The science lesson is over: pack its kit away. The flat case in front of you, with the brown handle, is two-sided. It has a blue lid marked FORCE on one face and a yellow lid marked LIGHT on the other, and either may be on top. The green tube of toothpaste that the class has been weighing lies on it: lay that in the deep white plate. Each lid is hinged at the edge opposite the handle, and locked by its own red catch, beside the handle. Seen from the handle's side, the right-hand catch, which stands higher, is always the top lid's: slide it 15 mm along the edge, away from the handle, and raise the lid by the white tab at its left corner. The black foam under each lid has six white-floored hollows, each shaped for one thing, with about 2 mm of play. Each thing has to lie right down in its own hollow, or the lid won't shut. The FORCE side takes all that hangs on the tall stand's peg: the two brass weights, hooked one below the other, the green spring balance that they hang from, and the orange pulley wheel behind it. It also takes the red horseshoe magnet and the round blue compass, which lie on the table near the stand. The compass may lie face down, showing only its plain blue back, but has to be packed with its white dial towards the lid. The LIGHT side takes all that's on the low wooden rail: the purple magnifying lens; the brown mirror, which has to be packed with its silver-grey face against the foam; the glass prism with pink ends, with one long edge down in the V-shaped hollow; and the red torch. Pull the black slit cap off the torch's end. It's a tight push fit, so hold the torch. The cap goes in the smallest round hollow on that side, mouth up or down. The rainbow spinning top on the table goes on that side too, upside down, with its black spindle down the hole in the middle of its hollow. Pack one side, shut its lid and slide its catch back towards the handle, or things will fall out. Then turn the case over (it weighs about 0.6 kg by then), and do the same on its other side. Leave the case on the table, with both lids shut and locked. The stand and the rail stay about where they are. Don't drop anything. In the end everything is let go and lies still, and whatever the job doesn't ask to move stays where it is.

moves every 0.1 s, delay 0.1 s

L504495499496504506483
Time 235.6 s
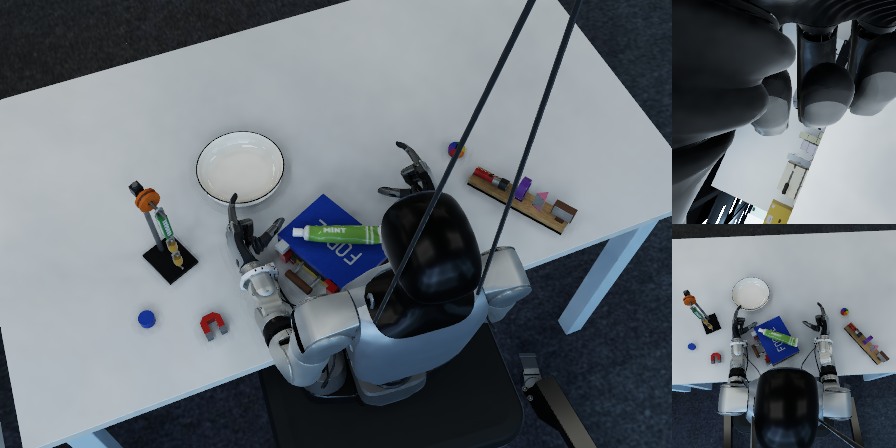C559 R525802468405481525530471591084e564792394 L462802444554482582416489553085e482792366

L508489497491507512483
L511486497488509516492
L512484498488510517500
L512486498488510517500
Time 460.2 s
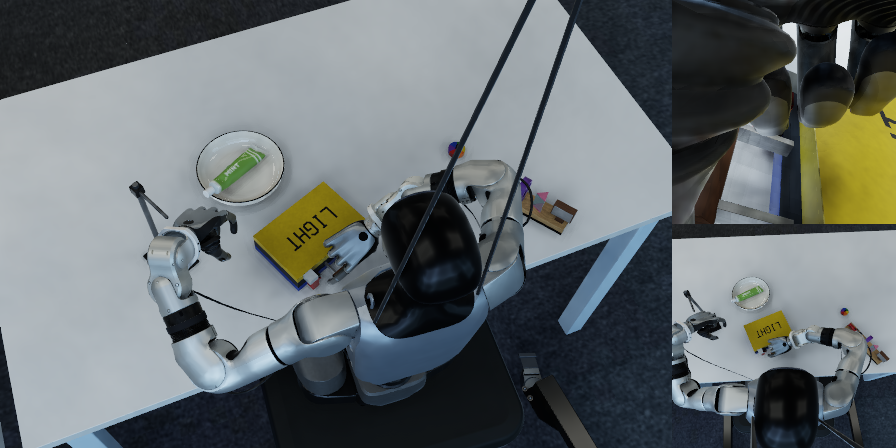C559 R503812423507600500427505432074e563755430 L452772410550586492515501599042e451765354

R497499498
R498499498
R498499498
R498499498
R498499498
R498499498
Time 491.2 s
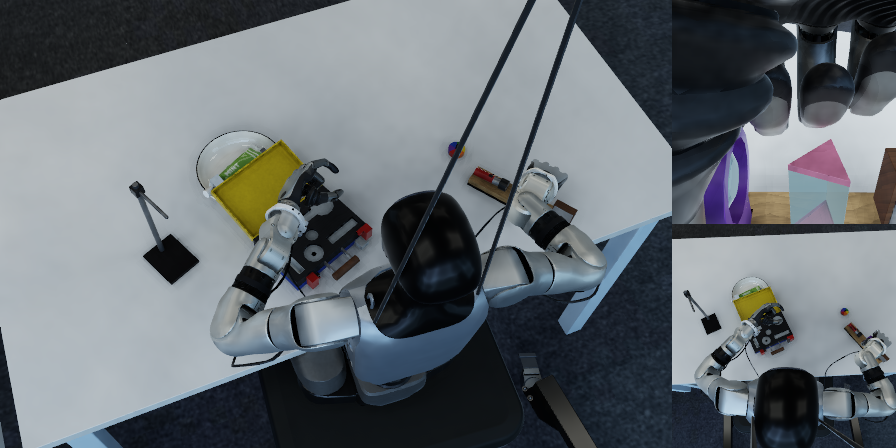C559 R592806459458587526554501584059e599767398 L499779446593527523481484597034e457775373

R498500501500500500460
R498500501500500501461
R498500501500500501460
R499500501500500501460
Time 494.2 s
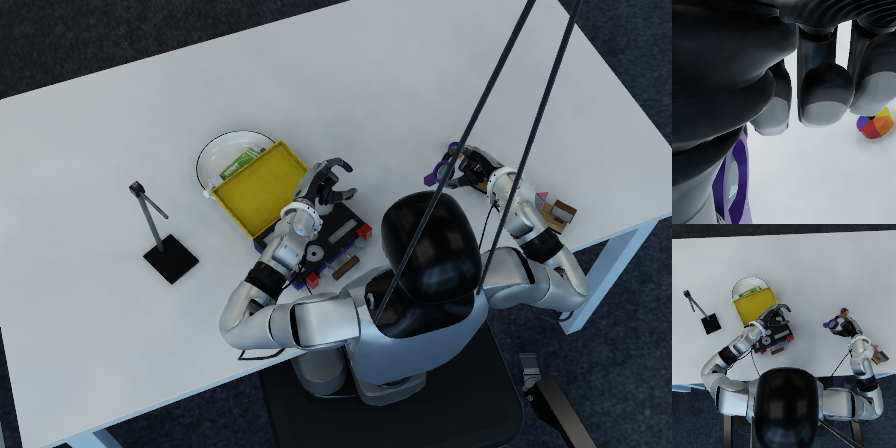C559 R549786455407537504502495600043e594778393 L505781448593527523481484597034e460777377

R459494492506484515490
R458495492506484515490
R472497493504489510490
R474498493503490510490
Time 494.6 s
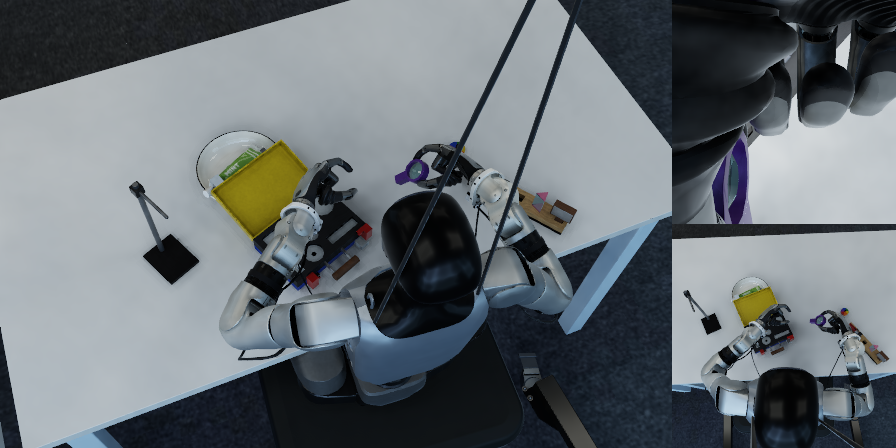C559 R537784454403521491488486598043e589782394 L505781448593527523481484597034e460777377

R475497493503490510490
R472496493503489511490
R481497494502492507490
R484498494501493506490
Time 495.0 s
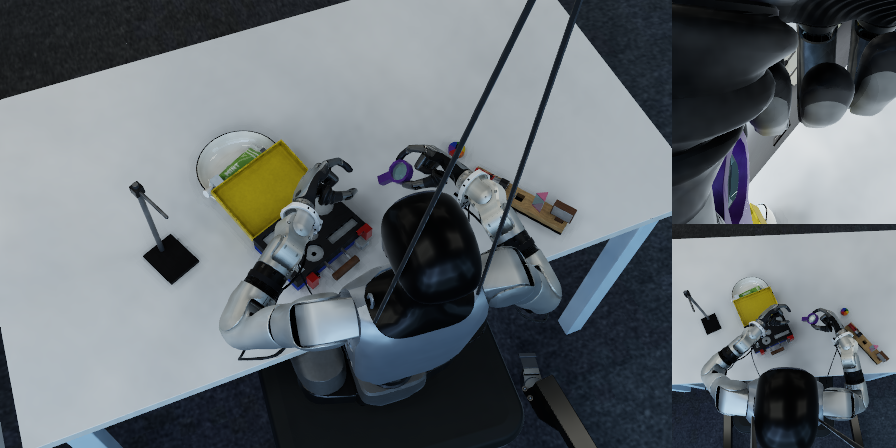C559 R530783453402512483481480596043e585785395 L505781448593527523481484597034e460777377

R485497494501493506490
R483497494501493506490
R485497494501494506490
R486497494501494505490
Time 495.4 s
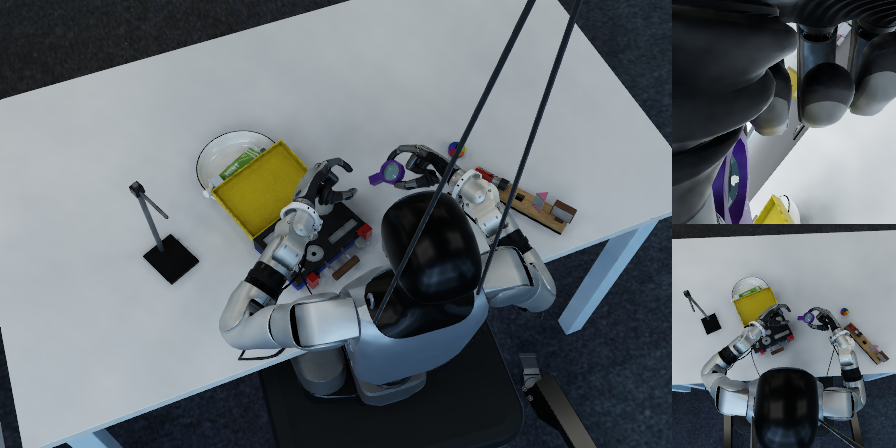C559 R526782453403508478476477595043e583785397 L505781448593527523481484597034e460777377

R487497494501495505490
R487497494501495505490
R488497494501495505490
R491497495501496504490
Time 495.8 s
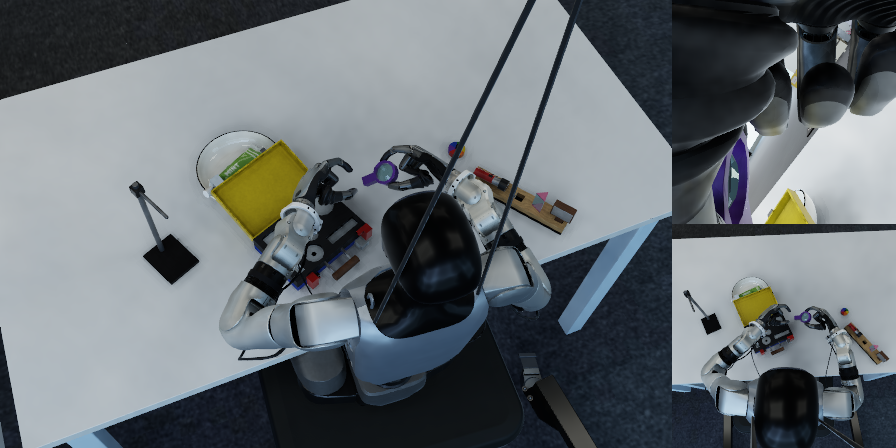C559 R523782453403504474474475593043e582786397 L505781448593527523481484597034e460777377

R493497495500497503490
R494497495500497502490
R494497495500497502490
R495497495500497502490
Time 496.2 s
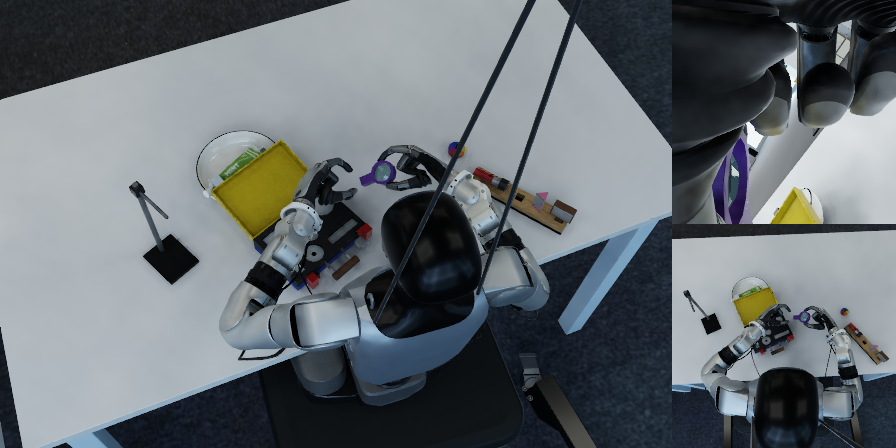C559 R522782452404503473473474593043e581786398 L505781448593527523481484597034e460777377

R495498495499498502490
R496498496
R497498498
R499499499
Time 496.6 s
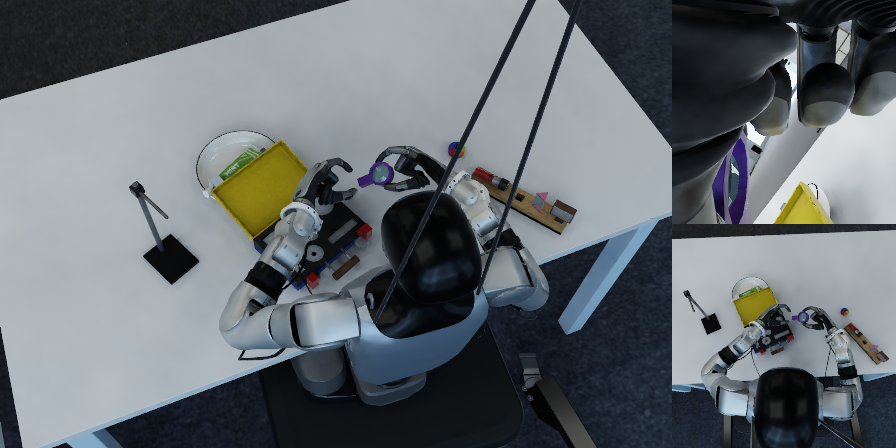C559 R521781452404502471472474592043e581786398 L505781448593527523481484597034e460777377

hold
hold
L505502502
L509503503
L509504503
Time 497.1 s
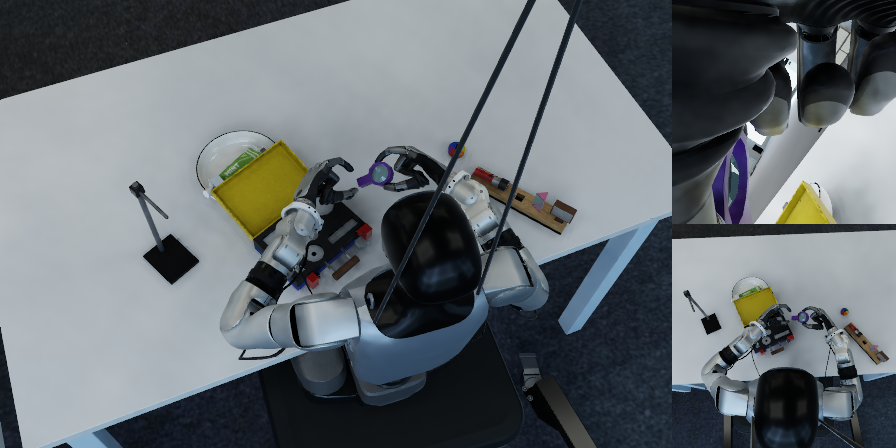C559 R521781451404501471472474592043e581786398 L506781448594527523481483597034e460777377

L507505502
L507504502499500500500
L507504502
L507503502
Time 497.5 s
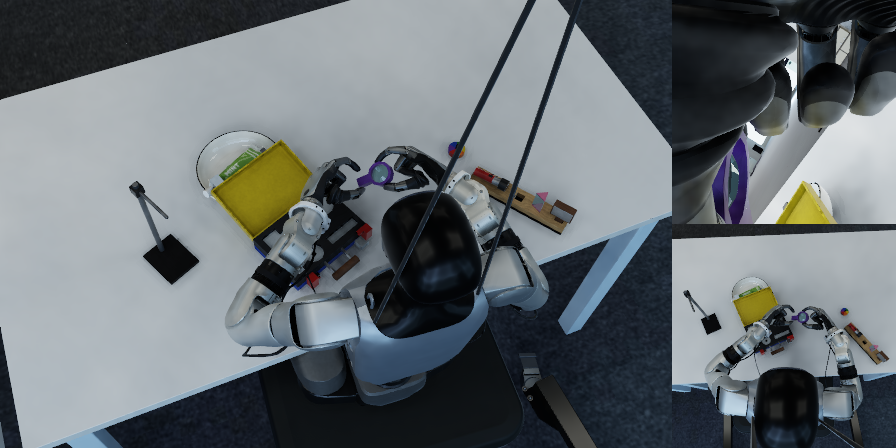C559 R521781451404501471472474592043e581786398 L509782449594527523481484597034e462778379

L508504502
L508503502
L505503501
L501502500
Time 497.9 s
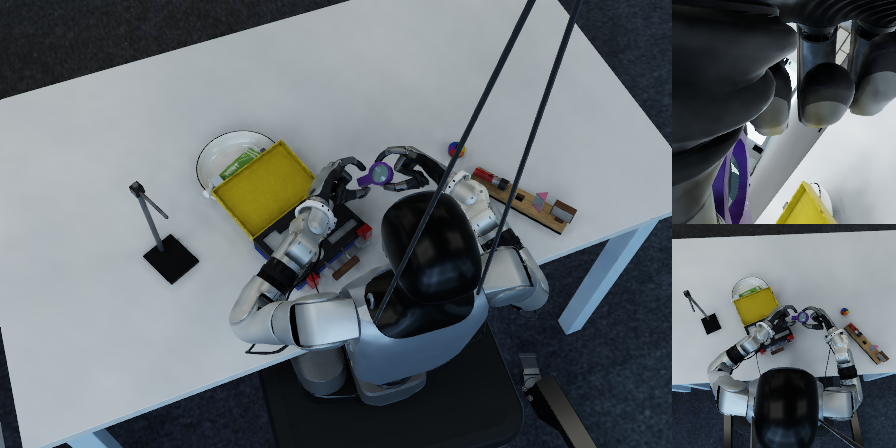C559 R521781451404501471472474592043e581786398 L512783450594527523481484597034e464779380

L500501500500500500467
L500500500500500500467
L500500500500500500488
L500500500500500500488
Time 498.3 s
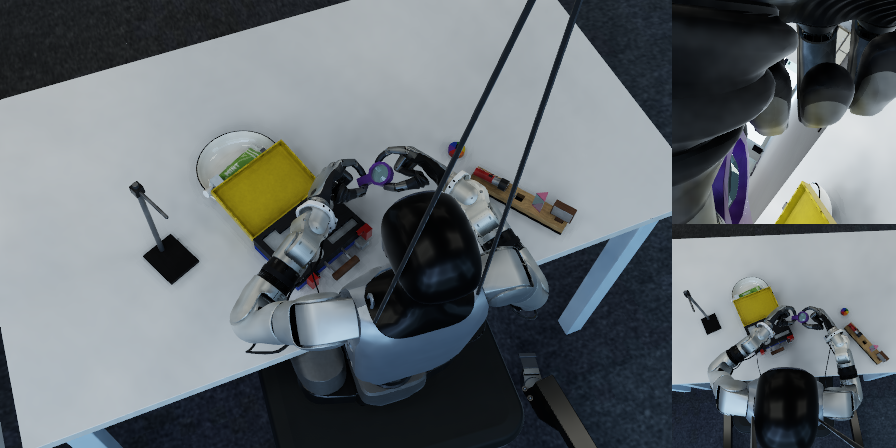C559 R521781451404501471472474593043e581786398 L512783450594527523481484597015e464779381

L500500500500500500488
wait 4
R500500500501500500520
R500500500501500500520
R500500500501500500517
hold
hold
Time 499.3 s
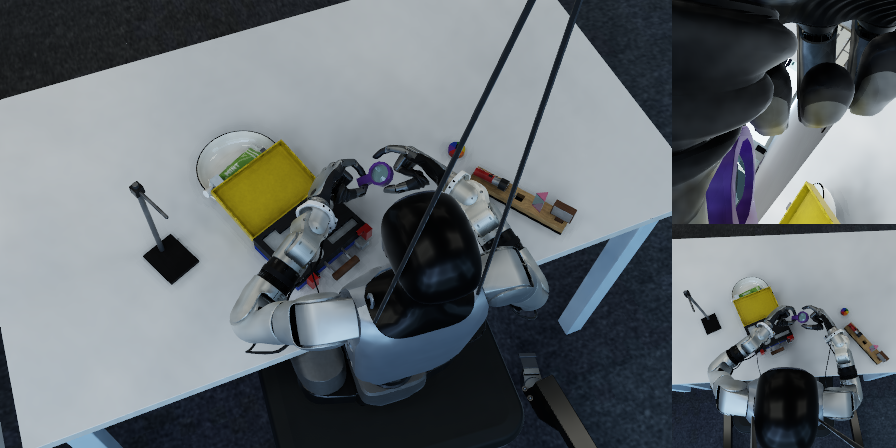C559 R521781451404501471472473592056e581786398 L512784450594527523481484597015e464779381

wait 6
R507500502
R515500504
R519500506500499500500
R519498505500498501500
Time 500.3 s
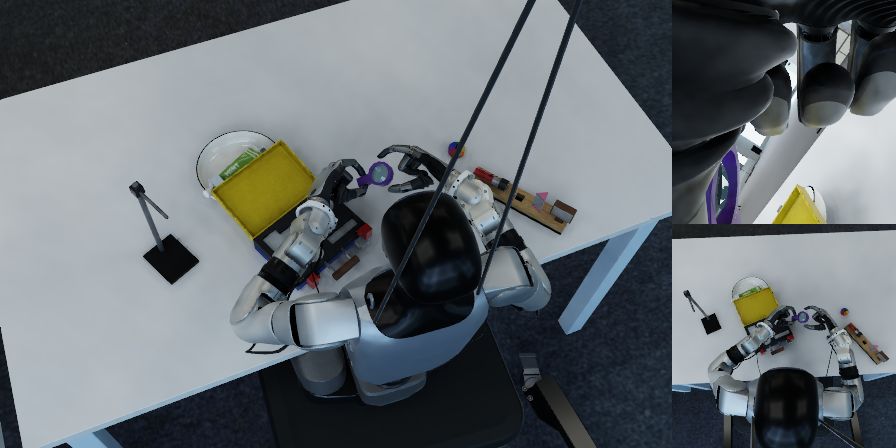C559 R524782452404502472472474592056e582786398 L512784450594527523481484597015e464779380

R510499502500494501500 L492508490498497496490
R502499499500491500500 L484515480497493493490
R498500498500491500500 L482514477497492492490
R491502494500487500500 L480510483496490494490
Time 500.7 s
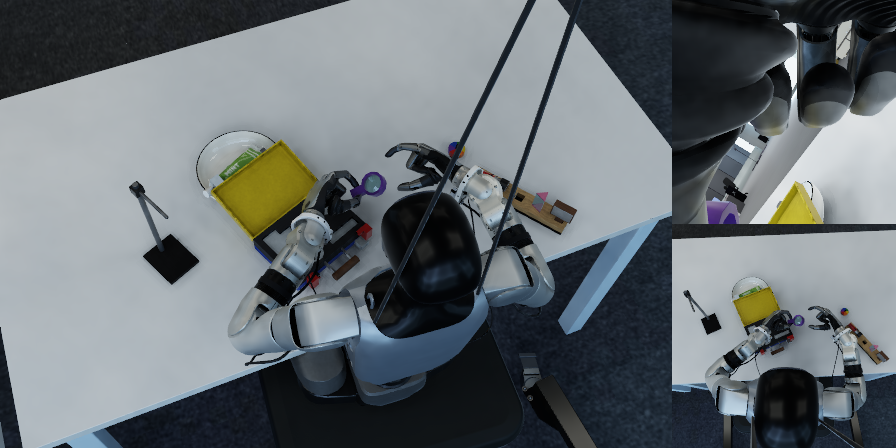C559 R527782453406502465466475591056e583785399 L508788446593525527475489596015e463780375

R485503491500482500500 L476511488492488497490
R481504489500479500500 L473512493488487502490
R481505488499479500500 L474511496486487506490
R481506488499479499500 L477510499485488509490
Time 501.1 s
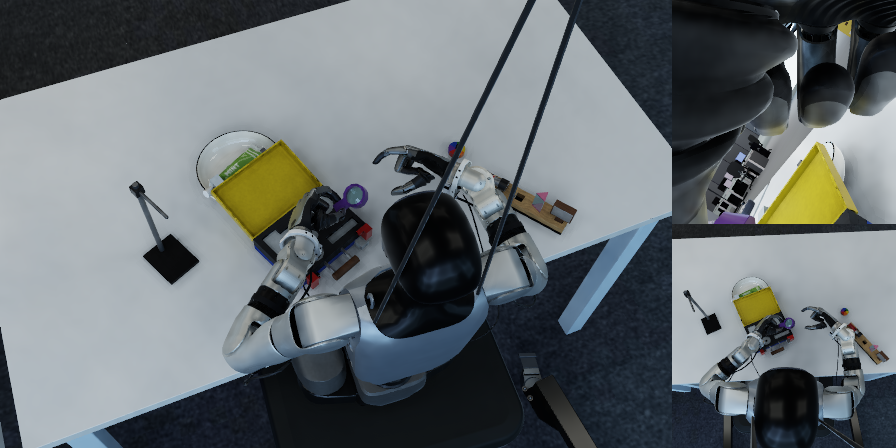C559 R522783450415502447448475582056e580783405 L500793442589527537462499592015e461780368

R480505488499479499500 L479509501485489511490
R480505488499479500500 L481508502485489513490
R481506488499479500500 L482509502485489514490
R482506489499479500500 L484509502485488514490
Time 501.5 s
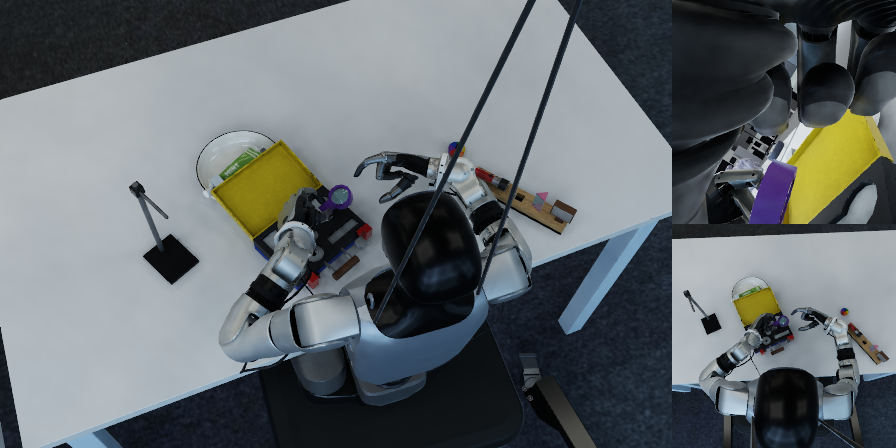C559 R514785446431503428429476567056e573782412 L493795443579545542450508586015e460778373

R482506489500479499500 L485510503485488515490
R489503492500486500500 L486512505486489515490
R496502496500493500500 L485514507487489514490
L487518505491492510490
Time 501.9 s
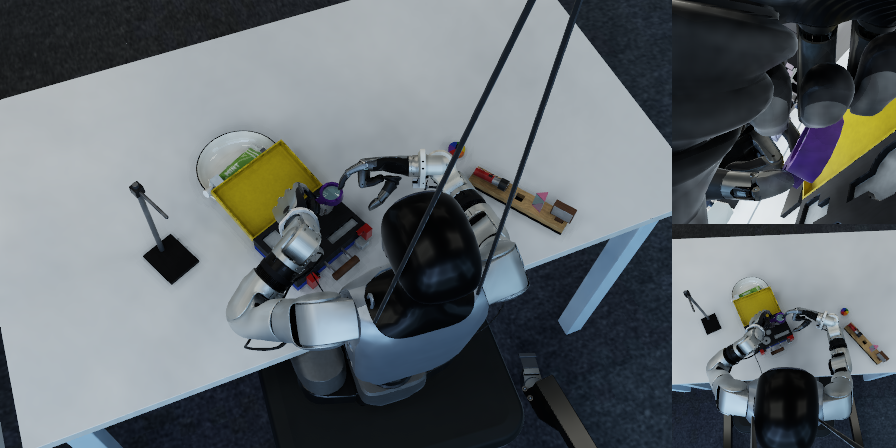C559 R509788443447503415417478551056e565779417 L490796446565563543439510578015e463777382

R499496500 L489518504495495506490
R498495500 L491515503498497504490
R498495500 L495511503
R499496500 L497510502
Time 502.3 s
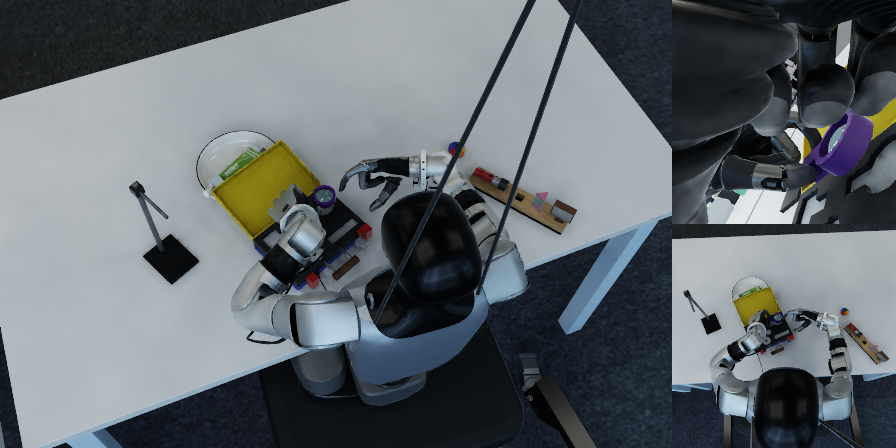C559 R509788443448503415416478550056e565779418 L487801447558570542434511574015e464776385

R499498500 L498510501
L498510501
L498510501
L498508501
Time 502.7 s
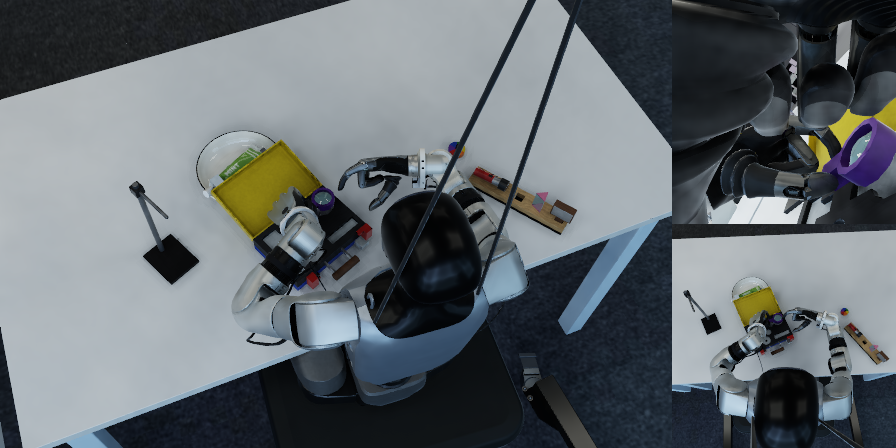C559 R509787443449503414416477549056e564778418 L486804448558570542434511574015e465777385

L499505500
L499503500
L499502499
L499502499
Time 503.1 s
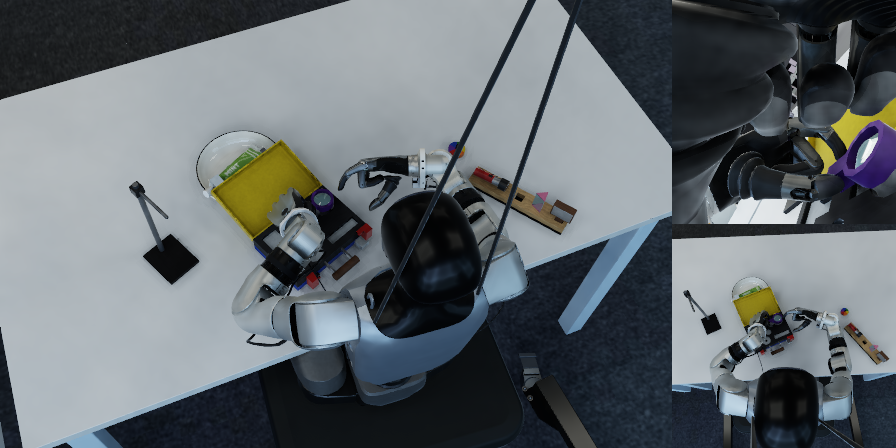C559 R509787443449503414416477549056e564778418 L486805448558570542433510574015e465777384

L499502499
hold
hold
hold
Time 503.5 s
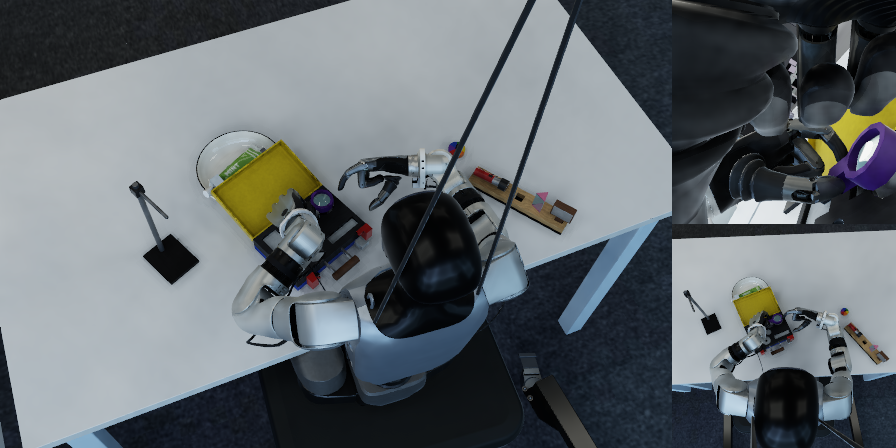C559 R509787443449503414416477549056e564778418 L486805448557570542433510574015e465778384

L500502499500499500490
L500504499501498499490
L500505499
L499503500
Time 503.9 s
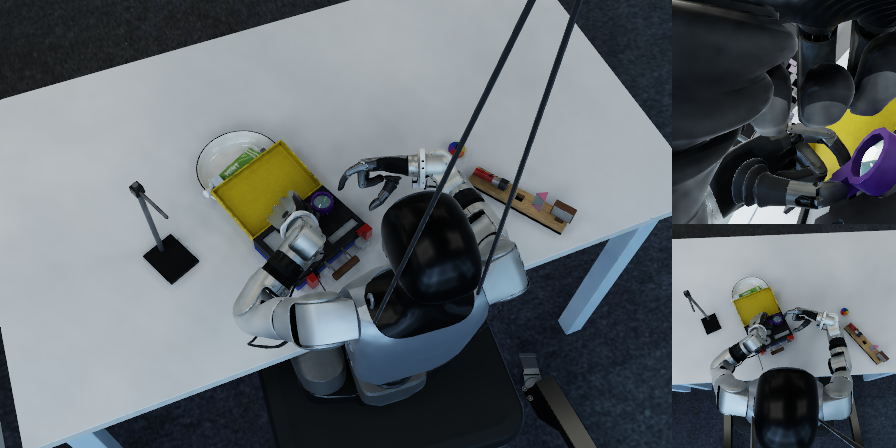C559 R509787443449503414416477549056e564778418 L486807447557570543433510573015e465778384

L498501502
L499502501
L499503501
L499504500
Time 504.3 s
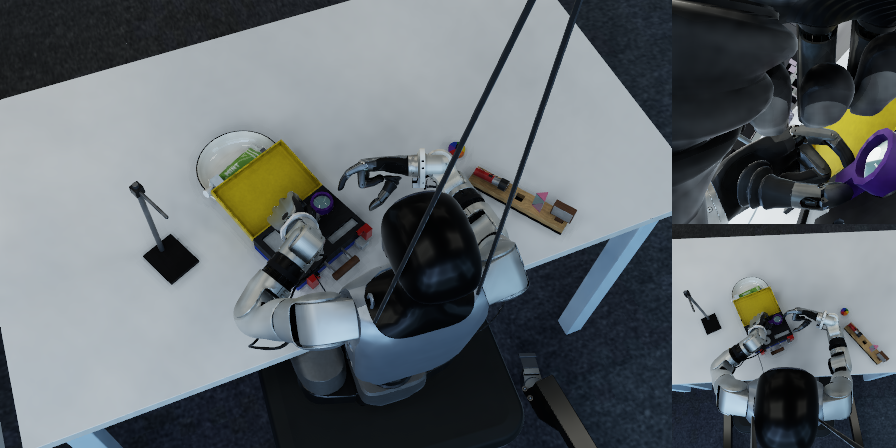C559 R509787443449503414416477549056e564778418 L486807447557569544432510573015e465779383

L500504499
L501503499
L500503498
L500502498
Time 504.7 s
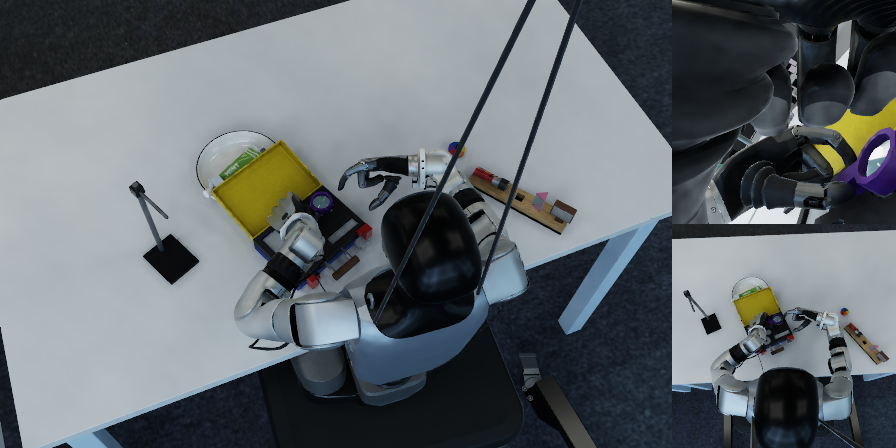C559 R509787443449503414416477549056e564778418 L485808448557569545432509573015e465779383

L500502498
L500502499
L500502499
L500502499
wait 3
L500500499500500500517
L500498500500500500517
L500498500500500500512
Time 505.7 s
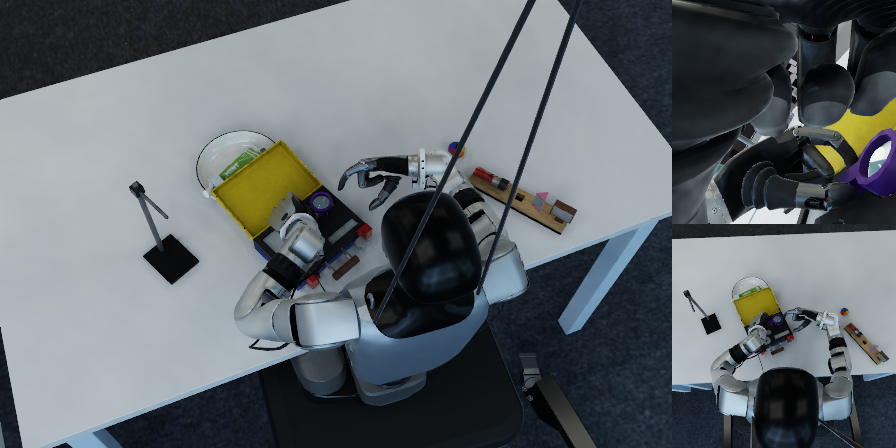C559 R509787443449503414416477549056e564778418 L486808448557569544432509573019e465779383

hold
hold
hold
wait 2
R515500502502505494481 L499495501
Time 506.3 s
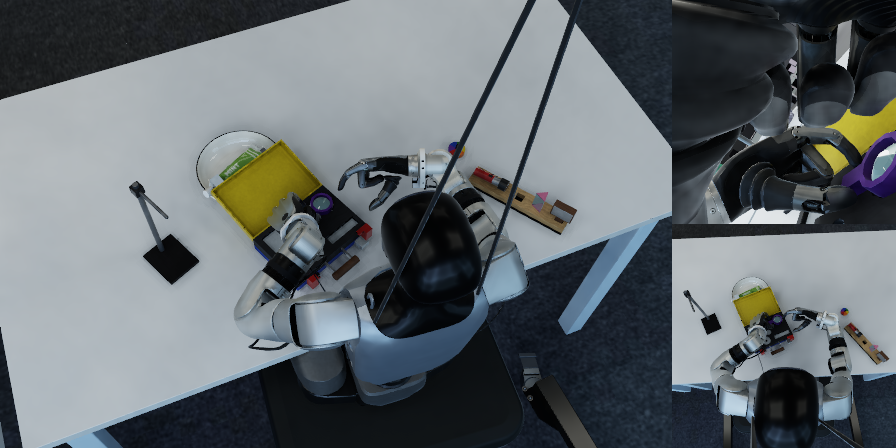C559 R509787443449503414416477549056e565778417 L486808447557569544432510573024e465779383

R530501504505509489481 L499491501
R527500503505507489490 L499490501
R526499503506507489500 L499486502
R531500504506509488500 L500481504503500500500
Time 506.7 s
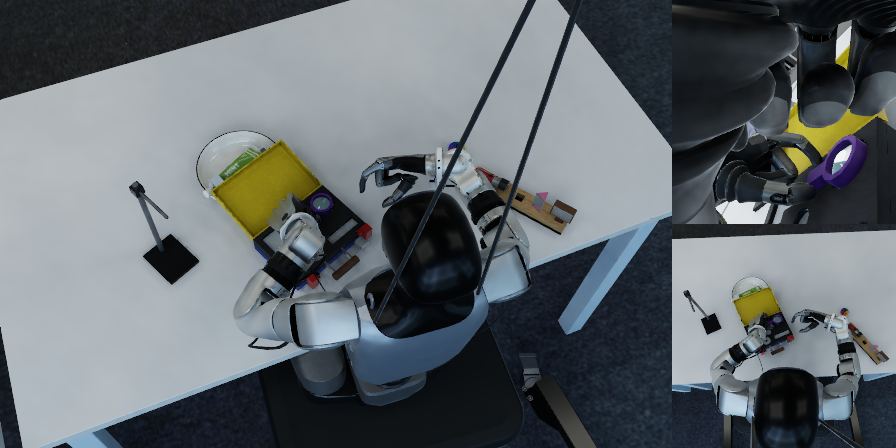C559 R517788444443512419418484555040e574779415 L486807446557570542432512573025e465779383

R529501504505509489500 L500482504503500500500
R528499504505508490500 L502478502504500499500
R533500505506510488500 L505473501506501499500
R530501506506509489500 L504475502506501499500
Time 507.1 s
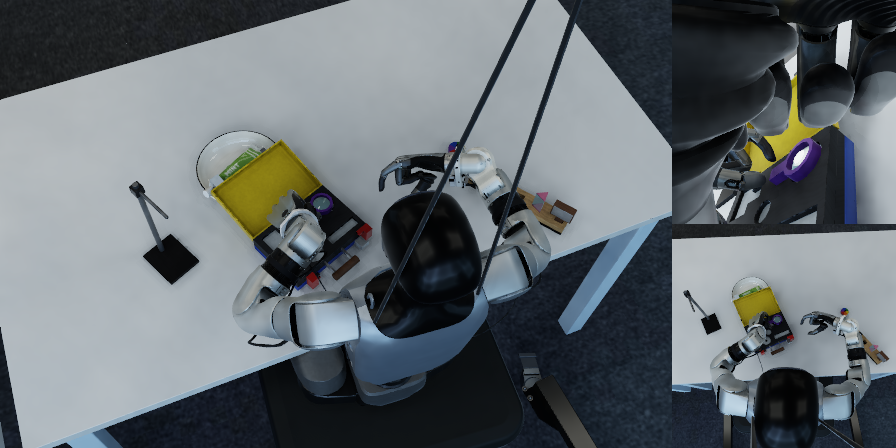C559 R527788445438525425422491562040e582777411 L486803446558570542433512573025e465778384

R530500506506509489500 L505475505510503498500
R535501507506510487500 L505473507514506496500
R532501506505509488500 L505475507514506496500
R531500506506509489500 L505474507516507496500
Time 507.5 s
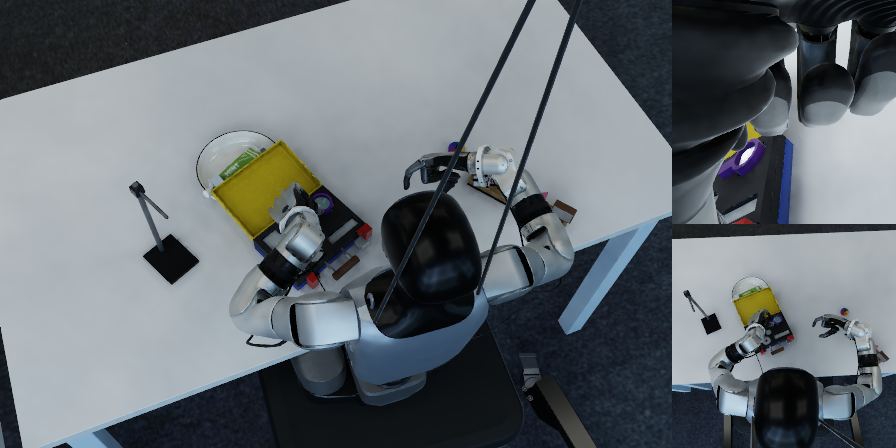C559 R539789446436538434428498569040e590773407 L488796446561565545436507577025e463777383

R535500506507511487500 L505471506518509496500
R532501506506510488500 L502474506516507497500e488492489
R532499507507510488500 L503471505517508498536
R537500508507511487500 L504470502518510498536
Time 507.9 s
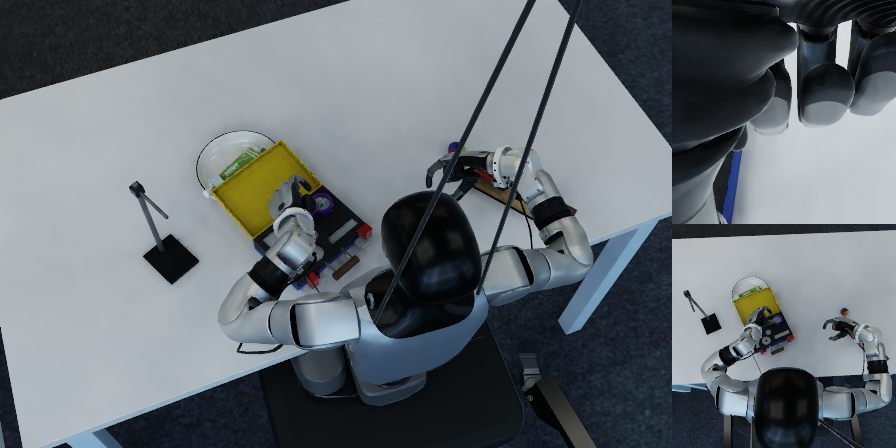C559 R548790447436550442435503576040e596769403 L488790447567556548443498582034e459775379

R533500507506510488500 L504474502516509499518
R533499507507510488500 L503472500517509501500
R538500507508511486500 L502470498519510502500
R534500507507509488500 L500474498516508502500
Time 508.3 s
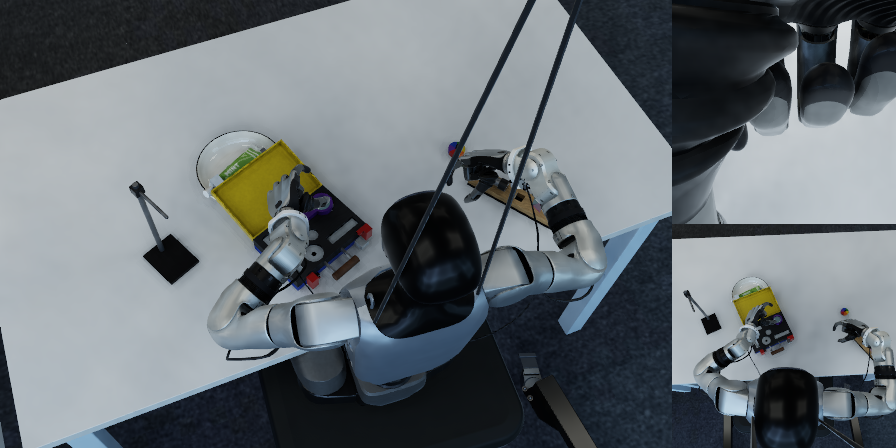C559 R559791448438562452443507582040e600766399 L489784446573549549452486586058e456772374

R534498508507509488500 L502472497517510503500
R538498508508511486500 L501471494518511505500
R536499507506510487500 L499476495516508505500
R536498508507510487500 L502476493516509505500
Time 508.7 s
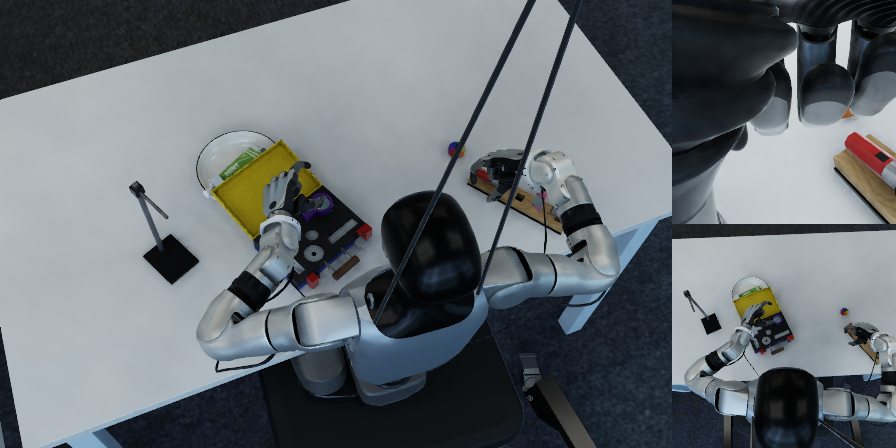C559 R570791450443573462453509588040e603762394 L488779444576545547463471588058e453769369

R539498508508511486500 L502476491517510507500
R536499506506510487500 L500480492514508507500
R537497508507510486500 L502480492514509508500
R541497508508511484500 L501482489515510510500
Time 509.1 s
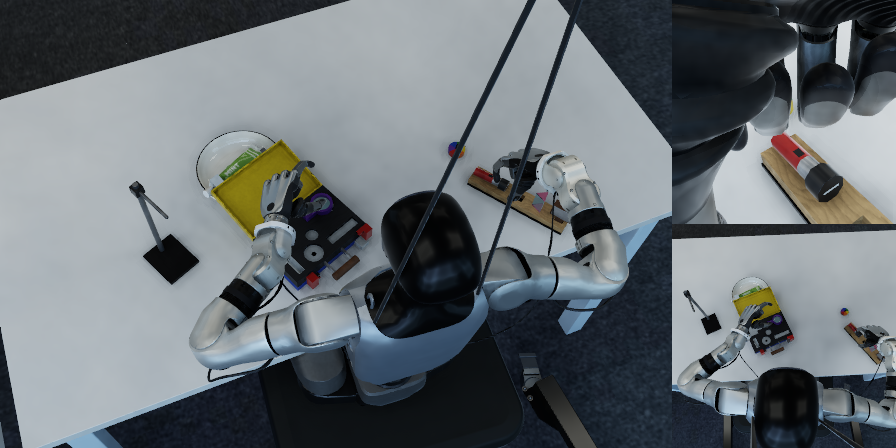C559 R580792451450582472462508592040e604760391 L489774441578544545475457587058e451766364

R537499506506510486500 L500485491513508509500
R538498507507511486500 L502486490513509510500
R539498507507511486500 L502488489512509510500
R538498506506510486500 L501490489510508510500
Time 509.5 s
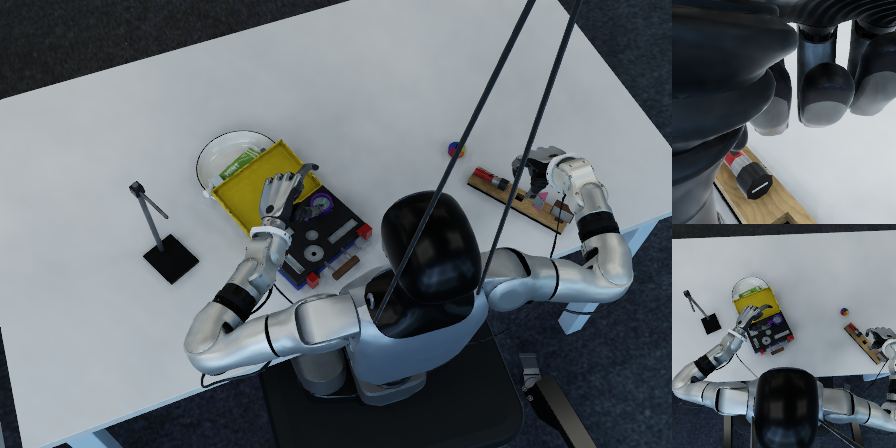C559 R590793452459590482473507596040e605759389 L489772437577548542489445583058e450763361

R533500505505509487500 L502492489510508510500
R529503504505508489500 L501493490510508511500e499494492
R527504503504508490500 L501495490509507511500
R521503501502506492500 L501494494507505508500
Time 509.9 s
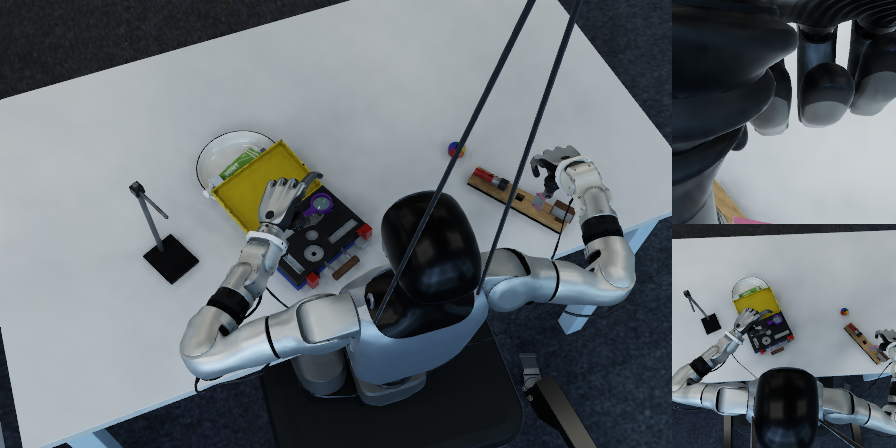C559 R598794454469595490481504598040e605758387 L490772433575554538504439579058e449760358

R514505500501504494500 L500495494505504507500
R510508499500503496500 L500495495505504506500
R508509499500503497500 L500496494505504506500
R508508499500503497500 L500496495505504505500
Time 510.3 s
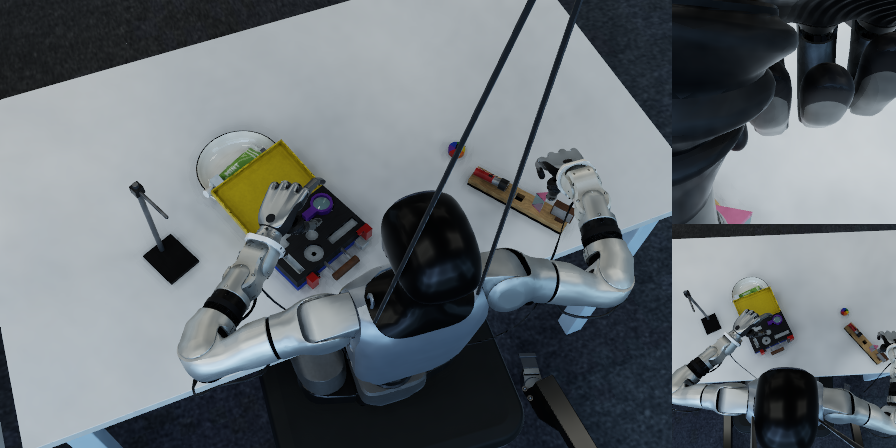C559 R600796454472596492484503599040e605759387 L490772430572559537513437576058e449758357

R508507499501503496500 L499497495505503506500
R508507499501502496500 L500496496505503505500
R507506499501502496500 L500496496504503505500
R507503499500502497500 L501495498504503503500
